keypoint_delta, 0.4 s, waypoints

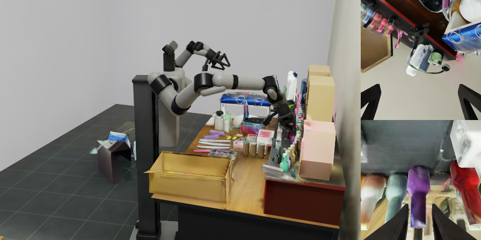R 516 654 1653, 47 87 -15, 30 0 95, 27. L 260 481 2212, 79 61 -7, -24 41 88, 90. Base. Camera 890, 0 34 94, 100 0 0

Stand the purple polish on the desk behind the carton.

R504498499507498510499498488 L500500500501498496499502504 B500500500
